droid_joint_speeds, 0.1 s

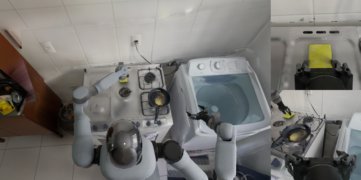R joints -143 48 111 121 54 -30 -49, 298 -468 182, 76 30 -58, 38 -93 0, 102. L joints -18 -77 70 -57 -143 31 -57, 713 25 23, 45 1 -90, 1 -100 0, 64. Camera -124 -38 1278, 48 -3 -88, -7 -100 -1

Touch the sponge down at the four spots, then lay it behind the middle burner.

[0.00, 0.00, 0.00, 0.00, 0.00, 0.00, 0.00, 0.00, -0.06, -0.04, 0.20, 0.04, -0.07, -0.06, 0.13, 0.51]
